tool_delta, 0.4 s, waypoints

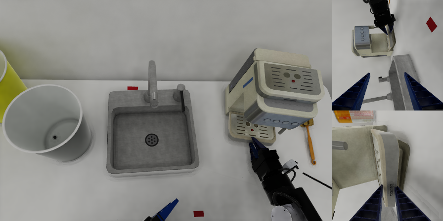R 399 785 245, -7 34 94, -5 94 -34, 25. L 81 704 20, 76 18 63, -14 98 -11, 71. Camera 827, 8 91 42, 100 -9 0

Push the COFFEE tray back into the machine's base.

R499506490499500500514 L500500500500500500501
